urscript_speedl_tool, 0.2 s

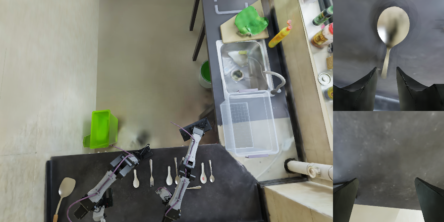R -385 1215 -313, 8 96 -27, -98 2 -22, 86. L 58 1329 -413, 3 100 -3, 75 -1 66, 28. Camera 1348, 0 99 17, 100 0 0

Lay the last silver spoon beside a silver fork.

speedl(in_tool([0.000, 0.000, 0.000, 0.00, 0.00, 0.00]), a=5) # right
rq_move(1) # right
speedl(in_tool([-0.001, 0.003, 0.003, 0.03, -0.01, 0.00]), a=5) # left
rq_move(174) # left
